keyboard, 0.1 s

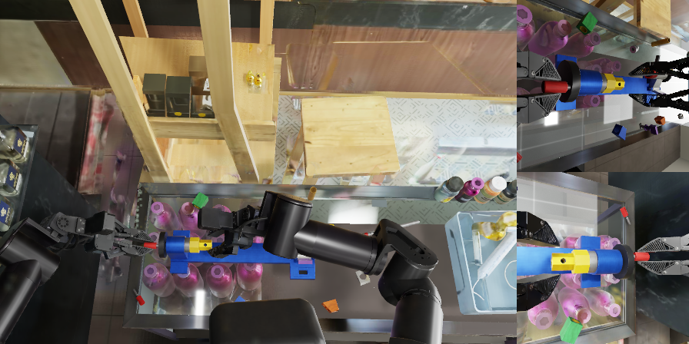R -96 1219 305, -50 86 -1, 0 1 100, 38. L -273 1227 300, 70 71 0, 0 0 -100, 17. Camera 1342, 2 92 39, 100 -2 0

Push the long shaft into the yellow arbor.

R> d12 r1 w2 l1 L> x17
